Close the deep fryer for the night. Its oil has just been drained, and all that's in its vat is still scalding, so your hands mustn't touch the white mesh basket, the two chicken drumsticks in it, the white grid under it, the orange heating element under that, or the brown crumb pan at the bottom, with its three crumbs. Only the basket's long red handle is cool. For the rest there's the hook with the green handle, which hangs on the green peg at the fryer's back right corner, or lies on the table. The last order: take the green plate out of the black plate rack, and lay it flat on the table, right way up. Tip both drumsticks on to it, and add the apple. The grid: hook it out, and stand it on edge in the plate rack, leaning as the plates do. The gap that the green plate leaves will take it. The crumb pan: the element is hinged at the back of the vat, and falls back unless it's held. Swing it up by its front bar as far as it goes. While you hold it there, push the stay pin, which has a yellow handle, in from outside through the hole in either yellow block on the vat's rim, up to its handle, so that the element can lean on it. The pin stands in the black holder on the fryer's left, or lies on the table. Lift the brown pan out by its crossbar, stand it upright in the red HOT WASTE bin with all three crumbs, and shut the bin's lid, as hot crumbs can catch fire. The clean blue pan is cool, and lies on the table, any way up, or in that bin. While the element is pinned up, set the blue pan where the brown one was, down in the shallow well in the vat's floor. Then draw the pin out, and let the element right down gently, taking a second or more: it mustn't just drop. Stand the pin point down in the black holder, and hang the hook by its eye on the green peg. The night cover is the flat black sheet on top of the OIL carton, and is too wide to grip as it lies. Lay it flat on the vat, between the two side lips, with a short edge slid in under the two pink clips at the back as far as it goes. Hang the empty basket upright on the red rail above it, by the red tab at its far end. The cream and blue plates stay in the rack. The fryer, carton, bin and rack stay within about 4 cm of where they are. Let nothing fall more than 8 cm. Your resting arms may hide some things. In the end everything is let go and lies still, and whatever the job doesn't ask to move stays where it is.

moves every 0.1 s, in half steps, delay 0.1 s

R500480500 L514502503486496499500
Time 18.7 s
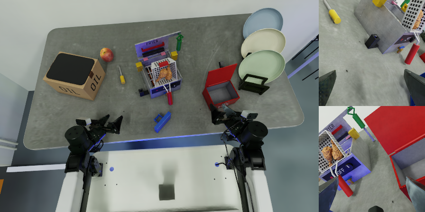C567 R556671323458523588577559521088 L446680314549536580581446475088

R500458500 L526502505472490498500
R513444511499496488500 L537494512456480499492
R527444522497492478500 L547490519446474501492
R544460539496482458489 L551494519438470500489
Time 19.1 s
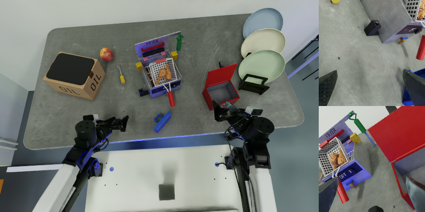C567 R559662325459528587581555520088 L455683313545558568582442495081

R553474547497474444489 L551496517436468500493
R561484552498472438487 L553498513436470498491
R563486552498470436492 L556500509436472500494
R565488552496472436489 L556502507434474500491
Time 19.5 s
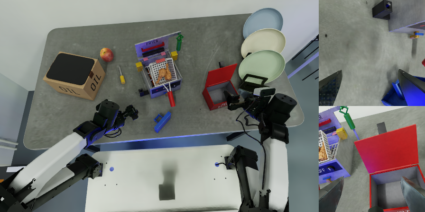C567 R572657335461546580592524531071 L466683316534583544580449533070

R565490552494472436492 L558502503434474500493
R569490552494474436488 L560502499432476500491
R571492552492474435492 L560500499432476500494
R571492550492476435489 L558500497430476500495
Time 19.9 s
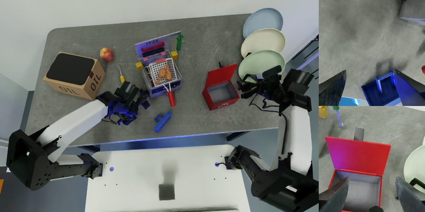C567 R583654345470561573590492544059 L477684318531594514574467559060

R571492550492476437492 L558500495430476502500
R569490550490476437488 L544500495444480503500
R569490552489476439492 L529498492458486504500
R569490552489476439489 L512496495476492503500
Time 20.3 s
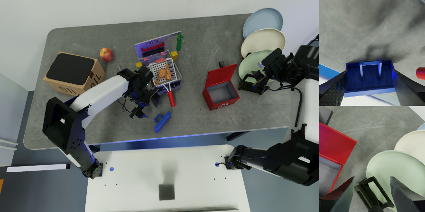C567 R599650358490575566569457559043 L488684319531593480564495577057

R571490552489476439492 L504498496488496501500
R571490552490476437493
R571490552489476439500
R556494543491482451500
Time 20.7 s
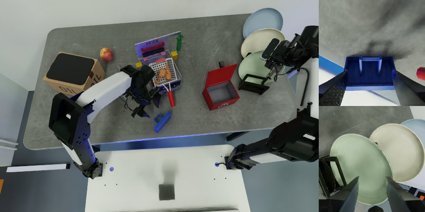C567 R613647368512577562538439569033 L488684318532592476563498578057

R542498532494486464500
R521502517495492482500
R508504508496496494500
R500506502
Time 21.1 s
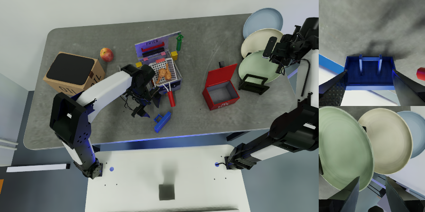C567 R618645372521576561523435572033 L488684318531592475563500578057

R500508502
R500510502
R500510502
R498510500
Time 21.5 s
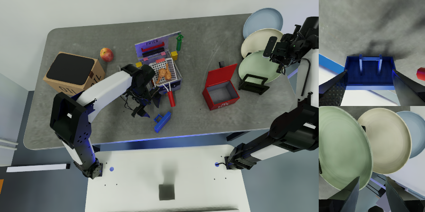C567 R618645372521576561522435573033 L488684318531592475563500578057

R498510500
R500510500
R500510500
R498510500
R498510500
R500510500
R500508502
R498508502
R498510500
R500510500
R500510502
R498508502
R500508500
R500508500
R500508502
R498508502
R500508500
R500510500
R498510500
R501518510 L504510496
R505528518500498504500 L508522492502502500500
R510542531 L515538489
R512548539502496502500 L519546487
R510550541 L517548489
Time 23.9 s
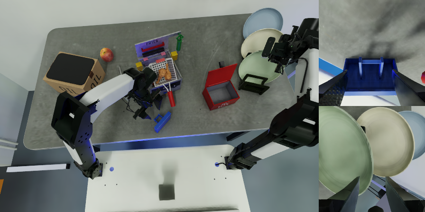C567 R620651377521576562522435573033 L490689316531592475563500577057

R508548539 L517546491
R504538530 L514534495
R503530522 L510526495
R501518512 L504514496
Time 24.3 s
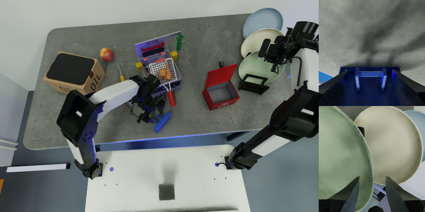C567 R622657382521575562521434572033 L492696315531592475563499577057

R498512506 L502508498
R498510504500498504467 L500504498500502500460
R498510504500498504467 L500502498500502500460
R496510504498498504482 L500502498500502500460
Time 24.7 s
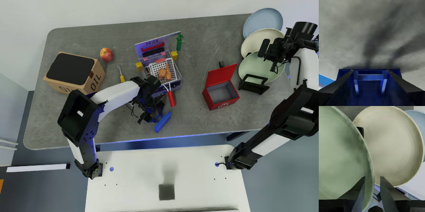C567 R622657383520575563521434572005 L493697315531592476563499577038

R498510502 L500502498500502500463
R498510502 L500502498500502500463
R498510502 L500502498500502500463
R496498500502500502496 L500492498
R496486496506500502496 L500482498
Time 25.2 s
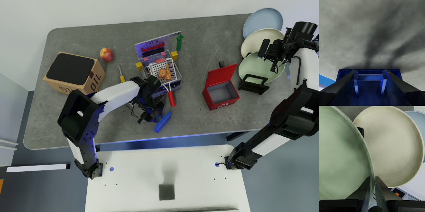C567 R622657383520575563521434572005 L493697315531592475563499577038

R494464494514500499496 L500462498
R494444494518500497496 L500446498
R498434496520500497496 L496434498502500502490
R498432496520500497496 L488430495504500504490
